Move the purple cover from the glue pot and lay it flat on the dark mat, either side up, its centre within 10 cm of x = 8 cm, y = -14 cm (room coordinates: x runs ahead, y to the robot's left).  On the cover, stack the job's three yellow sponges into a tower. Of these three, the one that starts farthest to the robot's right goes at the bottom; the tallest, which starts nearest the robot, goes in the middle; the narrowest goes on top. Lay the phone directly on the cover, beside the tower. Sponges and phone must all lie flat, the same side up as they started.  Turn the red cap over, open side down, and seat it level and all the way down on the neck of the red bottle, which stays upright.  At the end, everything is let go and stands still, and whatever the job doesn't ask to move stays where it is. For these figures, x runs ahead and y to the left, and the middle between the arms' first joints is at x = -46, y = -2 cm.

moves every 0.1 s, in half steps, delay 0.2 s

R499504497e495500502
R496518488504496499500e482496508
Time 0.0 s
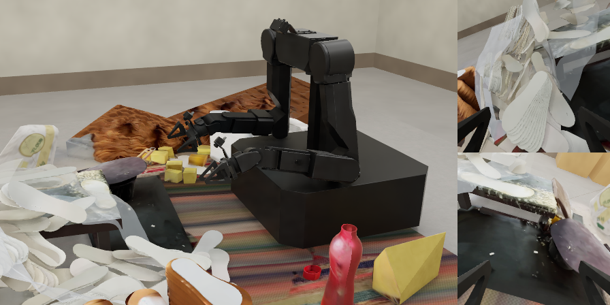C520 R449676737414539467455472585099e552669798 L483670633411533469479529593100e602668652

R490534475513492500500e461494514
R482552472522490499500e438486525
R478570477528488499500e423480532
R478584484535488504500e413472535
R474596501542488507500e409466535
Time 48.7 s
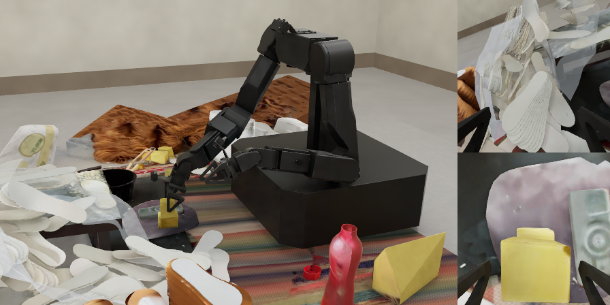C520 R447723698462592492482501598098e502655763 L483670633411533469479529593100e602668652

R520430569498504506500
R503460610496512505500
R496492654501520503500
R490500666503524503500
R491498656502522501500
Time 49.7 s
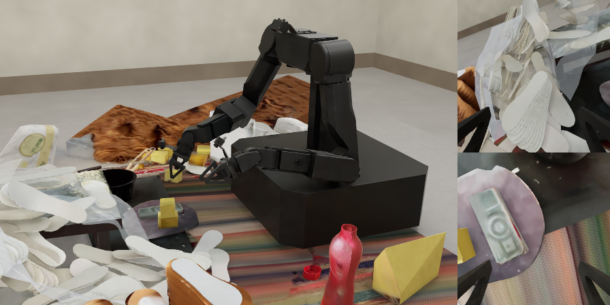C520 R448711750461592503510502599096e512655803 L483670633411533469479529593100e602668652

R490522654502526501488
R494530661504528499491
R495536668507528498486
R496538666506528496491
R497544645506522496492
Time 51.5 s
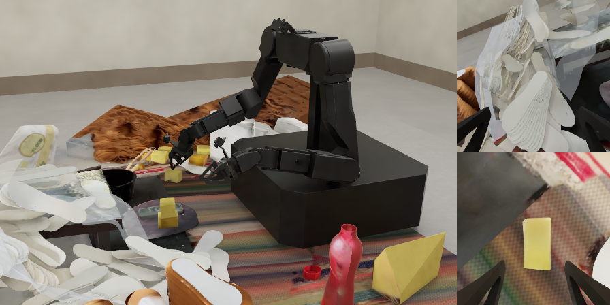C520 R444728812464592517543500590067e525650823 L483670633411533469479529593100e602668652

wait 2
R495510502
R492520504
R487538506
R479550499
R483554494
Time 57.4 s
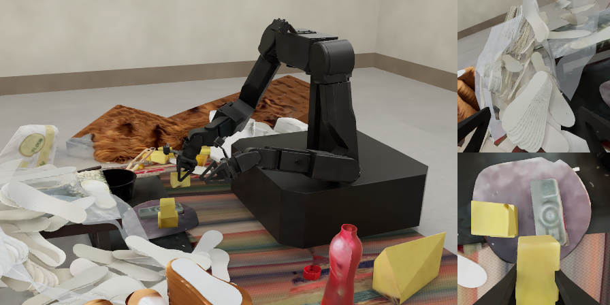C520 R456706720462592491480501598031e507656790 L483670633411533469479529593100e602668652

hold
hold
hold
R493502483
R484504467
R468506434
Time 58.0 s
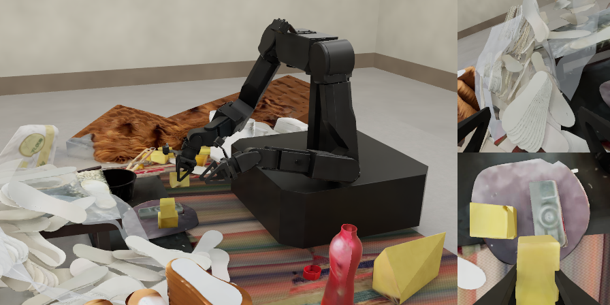C520 R455706720461592492481501598031e506656788 L483670633411533469479529593100e602668652

R457510412
R459516413
R466524428
R482536472
R492542499503504497490
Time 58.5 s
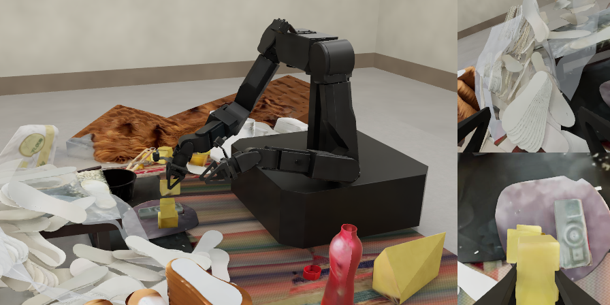C520 R446708699460591490479501598031e501655771 L483670633411533469479529593100e602668652

R498530512
R503518510
R506506502
R506506500
R506506502
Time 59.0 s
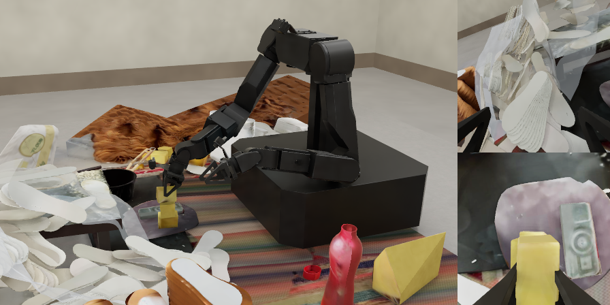C520 R444712699460591493480499598031e500654765 L483670633411533469479529593100e602668652

R506506502
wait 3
R504502501
R504502501
hold
hold
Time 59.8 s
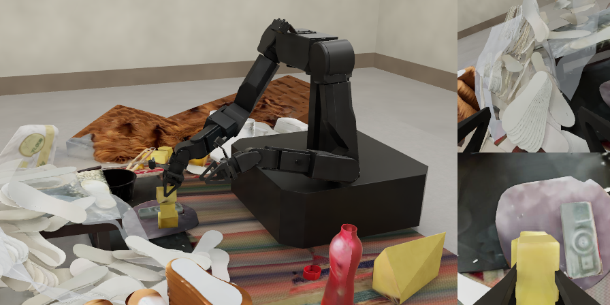C520 R445713699460592492480500598031e500654765 L483670633411533469479529593100e602668652

hold
R499500502500500500540
R499500502500500500540
R499500502500500500536
R499502502500500500516
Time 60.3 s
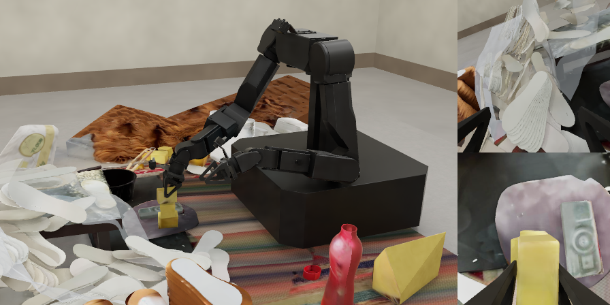C520 R445713699461592492480500598050e501654765 L483670633411533469479529593100e602668652

R499502502500500500505
hold
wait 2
R505484504
R512466508
R522428510
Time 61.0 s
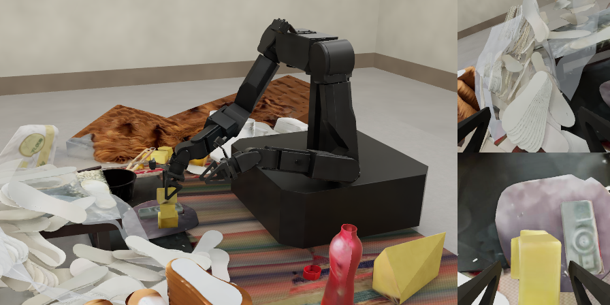C520 R445713699462592492481500598075e500654766 L483670633411533469479529593100e602668652

R529402519
R524410557498496506500
R516428593495494507500
R505452617500498506500
R508466609
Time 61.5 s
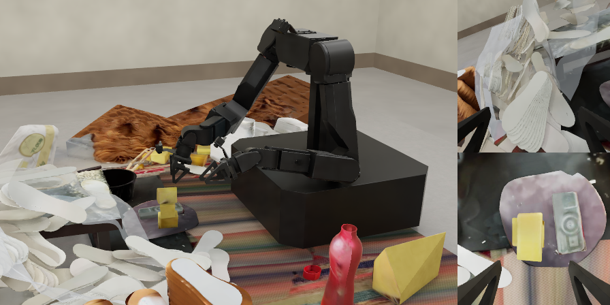C520 R452697706463593491481502598075e499653776 L483670633411533469479529593100e602668652

R505466563
R505472540e491474550
R501484520e488480528
R496488511502496505500
R491486497
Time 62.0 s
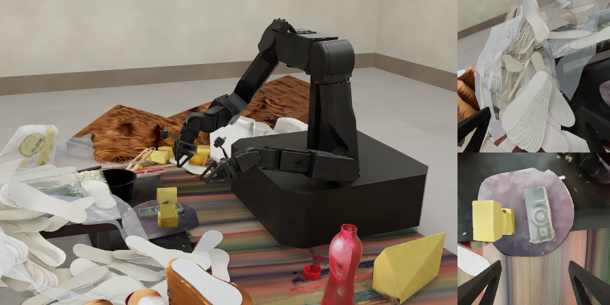C520 R455692726464593492481502598075e500649796 L483670633411533469479529593100e602668652

R491486497
R492488499
R492488499
R490488499
R491492501
R495496502
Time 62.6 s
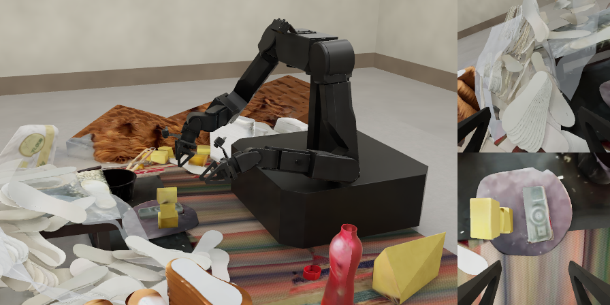C520 R455691727463592491481501598075e500649798 L483670633411533469479529593100e602668652

hold
hold
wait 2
L517504489503498492500
L532508475506498483500
L567508449510496472500
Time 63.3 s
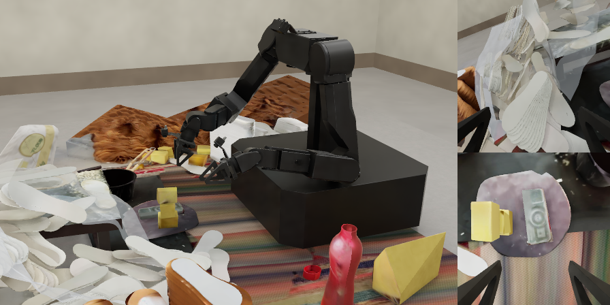C520 R454691727462592492480501598075e499648798 L483671633411534469479528594099e603668651

L596514422512492460500
L613514409510492453500
L613512409513492452500
L616518414514492450500
L618528419514492448500
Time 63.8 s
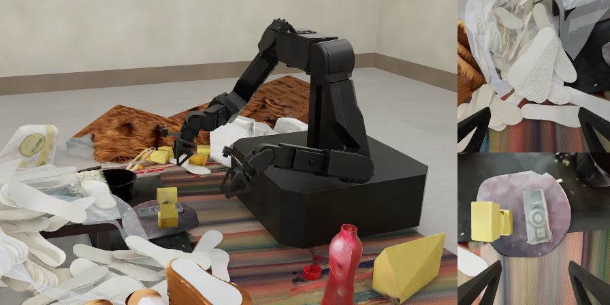C520 R454691727462592491480501598075e499648798 L502677621430567475484519597099e612662641

L621548439516492444500
L624568449517490440500
L620588479520490439496
L615598494519490441500e524454456
L606604519521492446494e515458457
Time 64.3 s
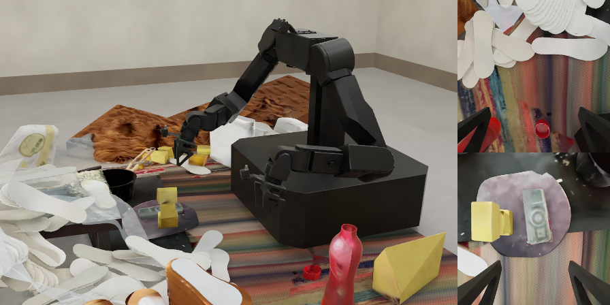C520 R454691727462592491480501598075e499648798 L531688607472595485485511598099e622651628

L613610523517496440500
L599614533518492449500
L591616537517492457500e488494487
L575610539515494471500e488494487
L565594525507502479500
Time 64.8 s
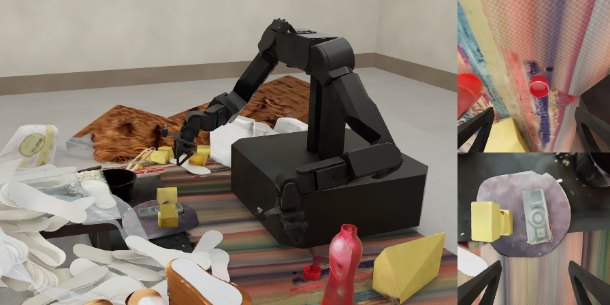C520 R454691727462592491480501598075e499648798 L554712612516599501480503598091e624646622

L546562497500498487500
L532546499499498491500
L518526504e492494487
L507514509e494492487
L507504505
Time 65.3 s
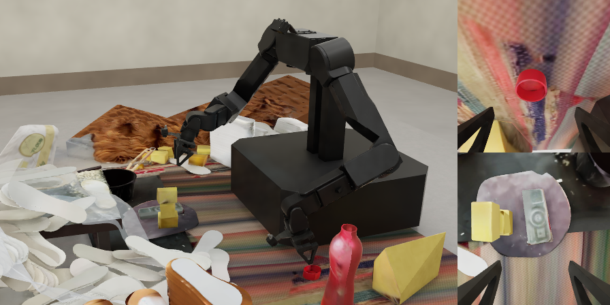C520 R454691727462592491480501598075e499648798 L565730616527596505479501598091e622647622

L505496487
L503496484
L502498488
L501498490
L499500496
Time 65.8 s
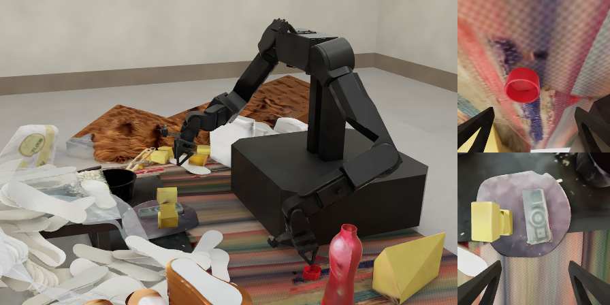C520 R454691727462592491480501598075e499648798 L567731619529596506480499598091e622646621

hold
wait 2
L506506489500500506500
L515514482498500512500
L528540482497498508500
L534564493
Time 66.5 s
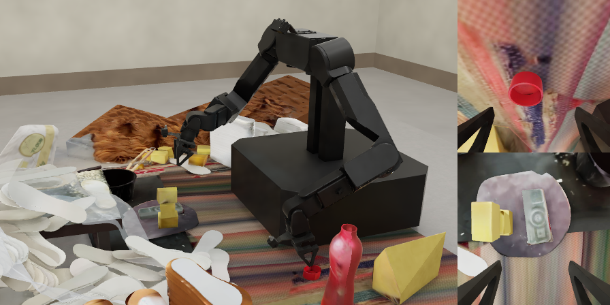C520 R454691727462592491480501598075e499648798 L565732616524597505480500598091e622646620

L538568507e488514509
L527556520e486516510
L506532525
L496516524
L495510521
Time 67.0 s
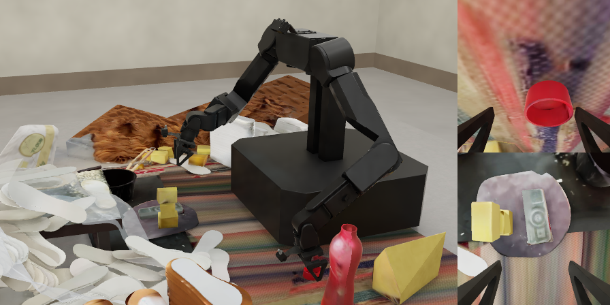C520 R454691727462592491480501598075e499648798 L572742611523597503479502598091e621645620

L494508523
L494508523
L496508524
L495508520
L497504509
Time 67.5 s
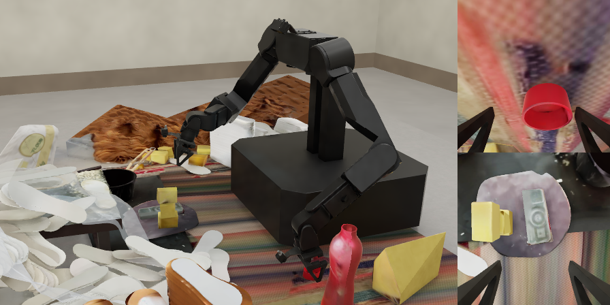C520 R454691727462592491480501598075e499648798 L571743613523597504479501598091e621646620

hold
hold
hold
L500500500499502502460
L500500500499500502460
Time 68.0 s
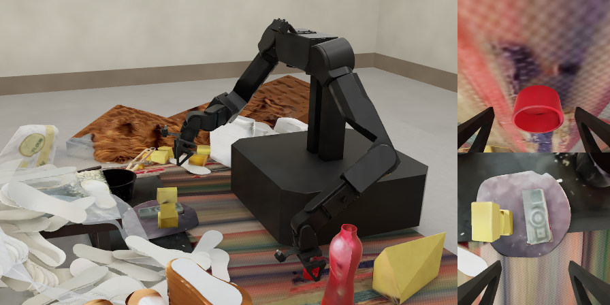C520 R454691727462592491480501598075e499648798 L571744614523597505479500598091e620647621

L502500501500500500466
L504500501500500500487
L502500501500500500490
L502500501500500500490
L502500501500500500490
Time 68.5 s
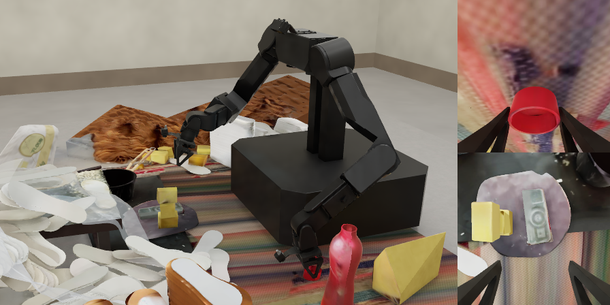C520 R454691727462592491480501598075e499648798 L570744614522597505479500598054e621647621

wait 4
L496484499497500509490
L491468497495500520490
L487458493493502538490
L487460483488500551490
L493466472485498554490
L490478475485498554490
L492486480486500550490
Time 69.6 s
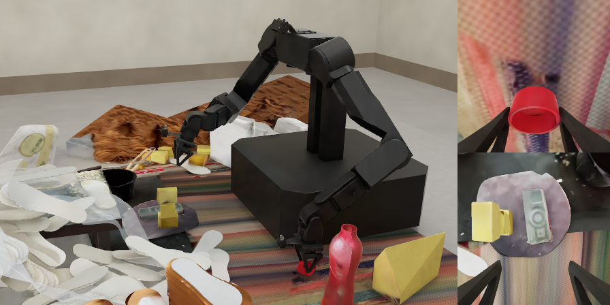C520 R454691727462592491480501598075e499648798 L565738614489599498478499598053e631643624

L495490485487498548490
L500496489490496547490
L506504494493496544490
L510508489490496541490
L508506484489494543490
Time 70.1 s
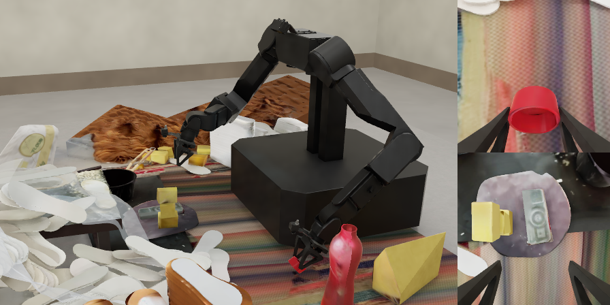C520 R454691727462592491480501598075e499648798 L557732610440579487479500598053e640640629

L507512486492494540490
L505518485491496537490
L499530485494496530490
L493540485496496522490
L498540493497498514490
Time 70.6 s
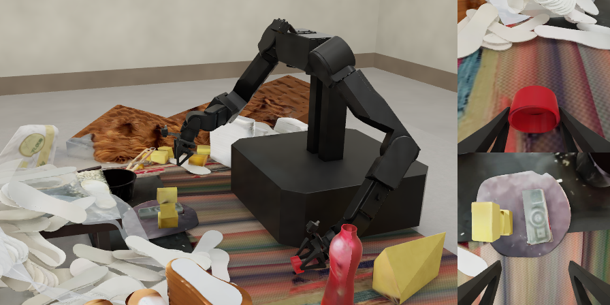C520 R454691727462592491480501598075e499648798 L557732608414547480477500597053e639645634

L506538496499496504490
L507524498
L501510498
L496502501500500500521
L496502501500500500521
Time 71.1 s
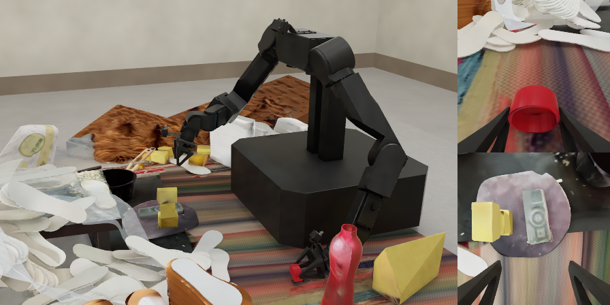C520 R454691727462592491480501598075e499648798 L557738607410538477476500597053e631651635

L496502501500500500515
L496500501
L496502501
hold
hold
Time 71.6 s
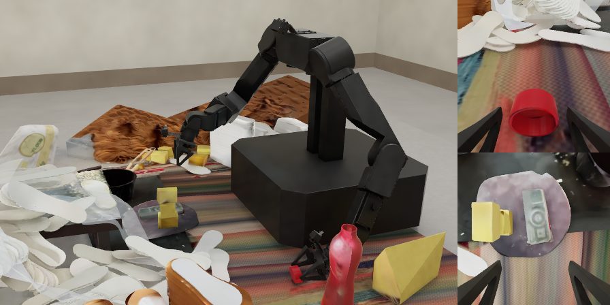C520 R454691727462592491480501598075e499648798 L557738607410537477476500597073e631651635

L500502500502500494500
L502502501505500487500
L500496500506500477500
L496488494507500469500
L504484495509502463500
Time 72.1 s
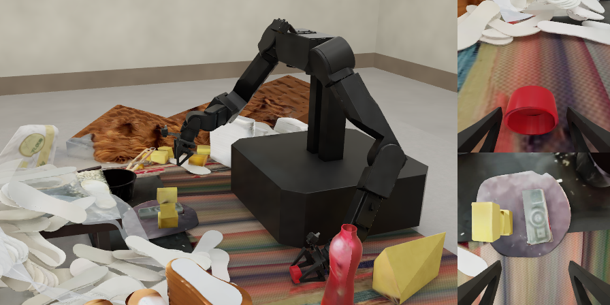C520 R454691727462592491480501598075e499648798 L556741608414546479476500597073e631651634

L502480482506502460500
L495474479506504460500
L492476487508502460500
L494480487508502458500e495488479
L491482488511502457500
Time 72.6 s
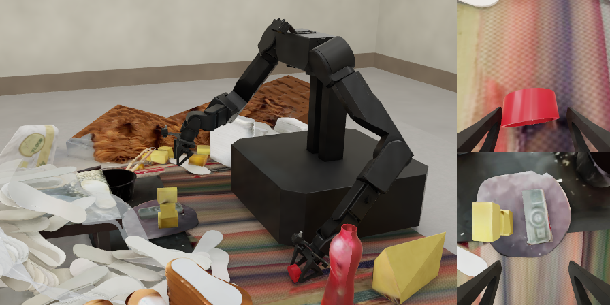C520 R454691727462592491480501598075e499648798 L557743609439578485475499597073e634647632

L485480482509500457500
L475476476507504456500
L479478482510504455500
L488484487511502451500
L492490487510502455500
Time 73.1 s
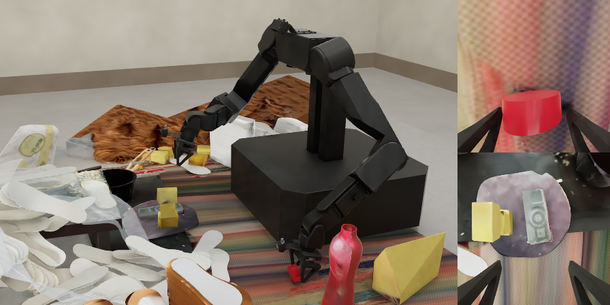C520 R454691727462592491480501598075e499648798 L559743610485599497475499597073e626648627

L495492479507500458500
L505496480506498466500
L505498487504498478500
L509498493503500486500
L507498492
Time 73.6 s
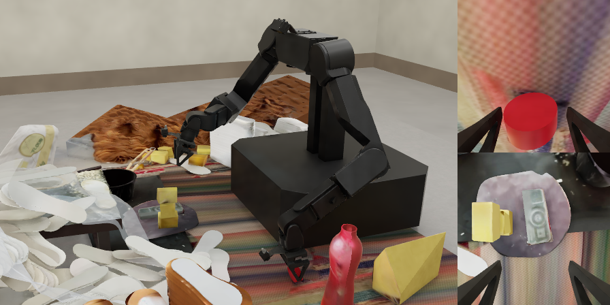C520 R454691727462592491480501598075e499648798 L556741609516599504477500597073e614650622

L505496491
L505496491
L505496493
L505496493
L501496496
L502496494
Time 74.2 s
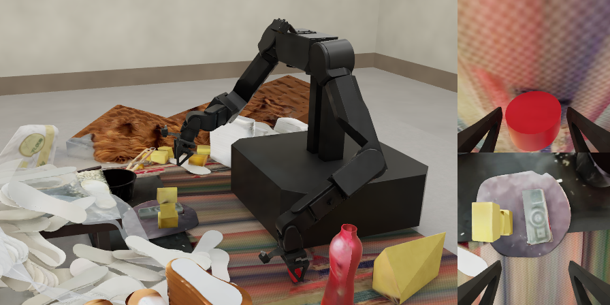C520 R454691727462592491480501598075e499648798 L557742609520598505477500597073e612650621

L502498494
L502498494
L502498494
L502498494
L502498494
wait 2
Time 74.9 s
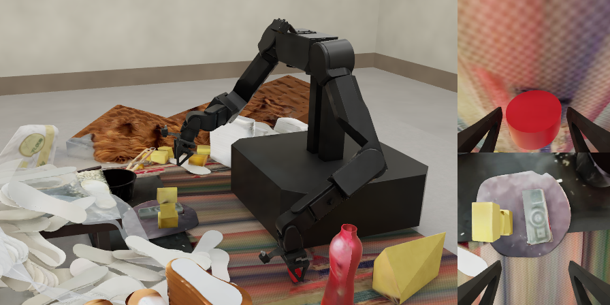C520 R454691727462592491480501598075e499648798 L557741609520598505477500597073e612650621

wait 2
L496502501500492500500
L491504501500486500500
L490504505501490503469
L491504507501496503469
L494504511502498501483
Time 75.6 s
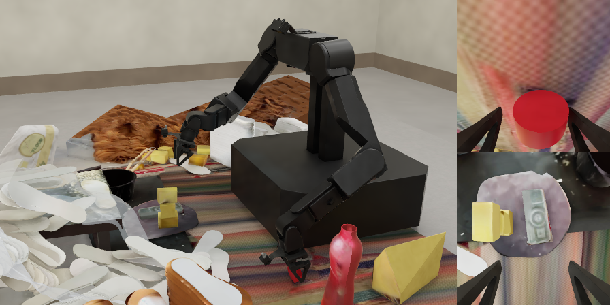C520 R454691727462592491480501598075e499648798 L558741607521598505473501596066e611650621

L495506513502498501490
L493506513501498503490
L493504513501500503490
L495504513
L497504514
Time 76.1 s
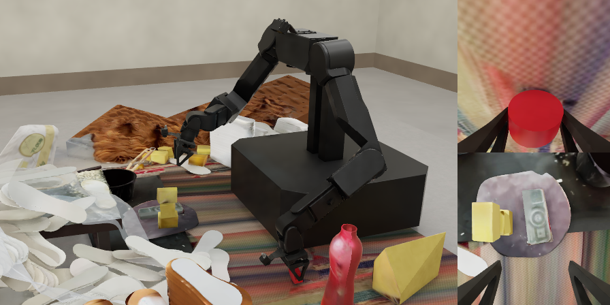C520 R454691727462592491480501598075e499648798 L557741607521598505471501596054e611650621

L497504514
L498506512
L499504510
L499504508
L500504506
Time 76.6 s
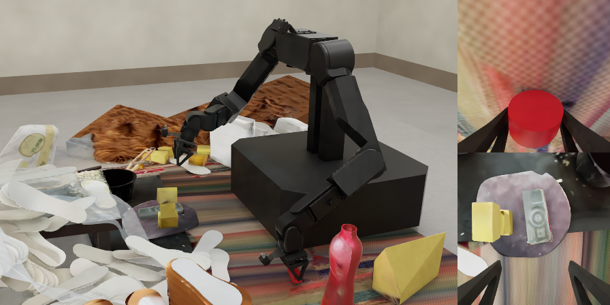C520 R454691727462592491480501598075e499648798 L557741607520598505470501595054e612651622

L500504506
L499502508
L499502508
L500502506
L500504506
L498502506
L498502506
L500502506
L498488506499500504490
L496470505497498508490
L494428498492496516490
L504398482486492521490
L514370473478492532490
L522350455471490541490
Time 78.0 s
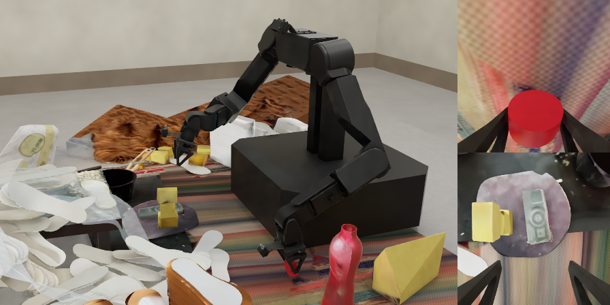C520 R454691727462592491480501598075e499648798 L554735611512599504467500594054e618649624

L550350456467490546490e637404508
L560358462465488549490e639402533
L578368466466488547490
L575372467467486550490
L581380476472482549490
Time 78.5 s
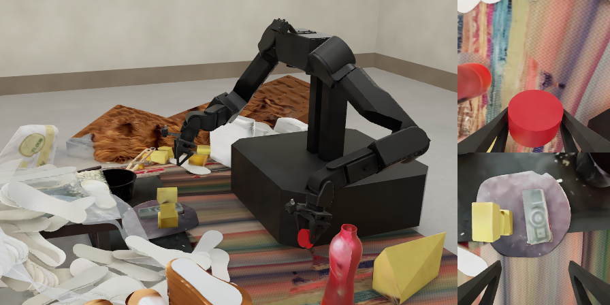C520 R454691727462592491480501598075e499648798 L565704602474594478452507587054e648633632

L585386477472482549490
L583386470468482548490
L584390468471480545490
L565430461476484538490
L545470452479488529490
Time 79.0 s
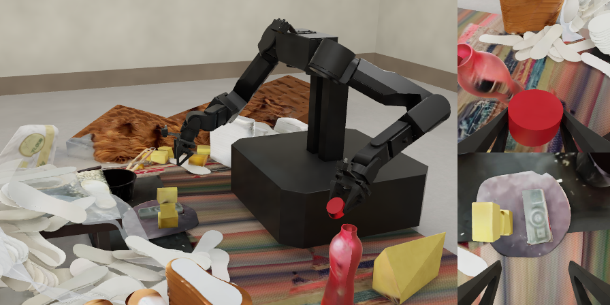C520 R454691727462592491480501598075e499648798 L584675595440561448436502577054e671616657

L525512454488490515490
L511526457493492508490e485538495
L496516475496498505490
L499506485
L500500494
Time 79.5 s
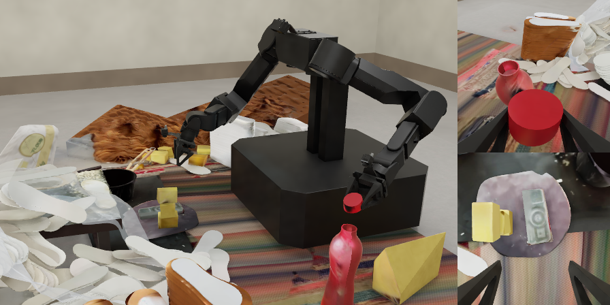C520 R454691727462592491480501598075e499648798 L592671588435541436430498571054e673616667

L498500493
L498500495
L498500495
L496498494
L496498494
L495498496
L497498497
L497498497
L497498497
L497498497
L496496499
L496498499
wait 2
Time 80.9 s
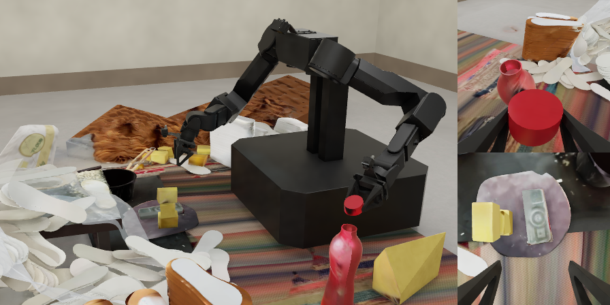C520 R454691727462592491480501598075e499648798 L592671587435541436429498571053e672619667

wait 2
L493496483493500508490
L489494466486500514490
L482498432476498525490
L481498410467498533490
L485508405470494530490
L490516416476494525490
L493528442489496513490
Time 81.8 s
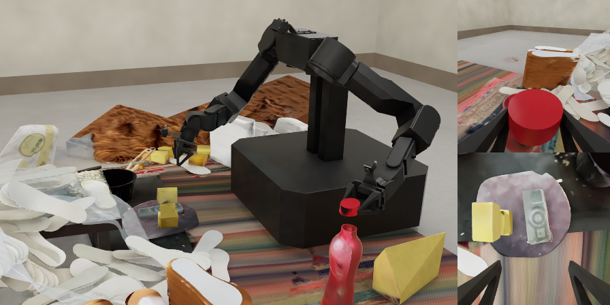C520 R454691727462592491480501598075e499648798 L586667573428510431431499572053e666628660

L494540462499496502490
L499526485
L501516496
L501508503
L501506503
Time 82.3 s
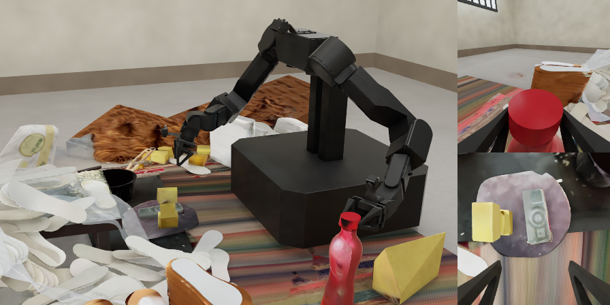C520 R454691727462592491480501598075e499648798 L584671562429497429429499571053e658636652

L501506503
L502504501
hold
L502512501
L499520502
L500526500
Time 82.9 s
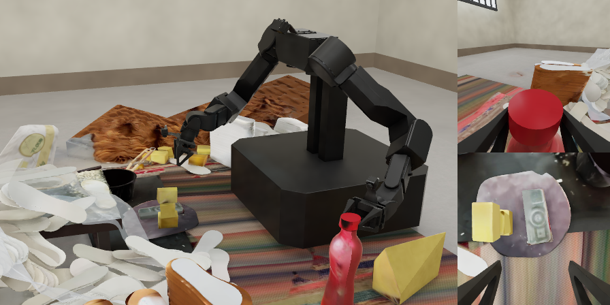C520 R454691727462592491480501598075e499648798 L584671562429497429429499571053e658636652

L498526499
L501526498
L501526498
L501516498
L501506498
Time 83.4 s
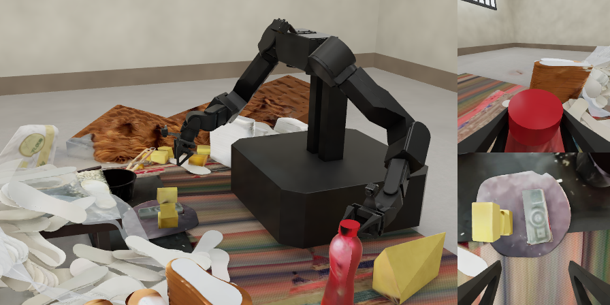C520 R454691727462592491480501598075e499648798 L584677563429497429429499571053e656638651

hold
hold
L498500499500500500534
L498500499500500500534
L498500499500500500524
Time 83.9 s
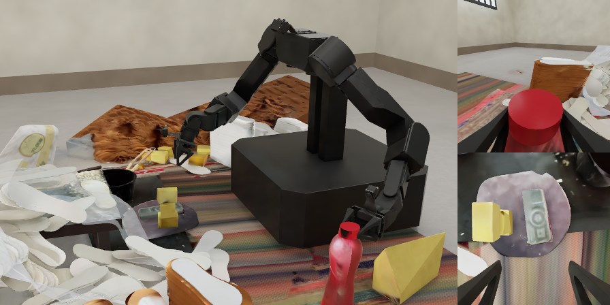C520 R454691727462592491480501598075e499648798 L584678563429497429429499571058e656638650

L498500499500500500505
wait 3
L516498514
L530496530
L555496554
L576496574
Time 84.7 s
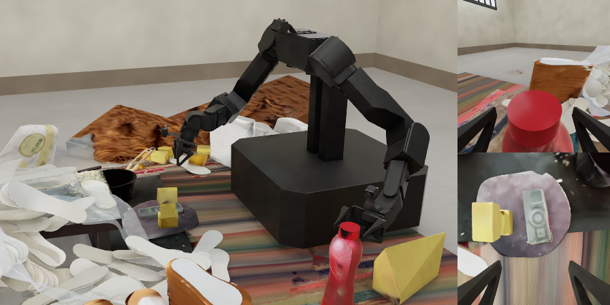C520 R454691727462592491480501598075e499648798 L584678563429497430430499571086e656638651

L572502566
L551500548
L524492523
L514494514
L513498511
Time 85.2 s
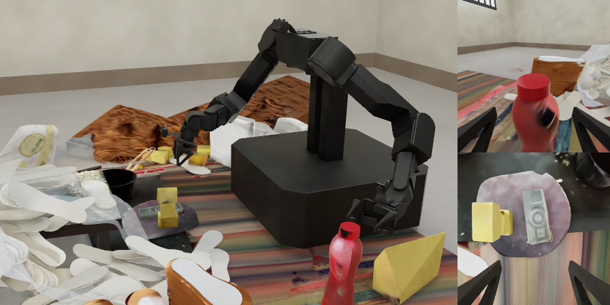C520 R454691727462592491480501598075e499648798 L594678574428497430430499572086e663633660

L513498511
L513498511
L512500508
L507500505
hold
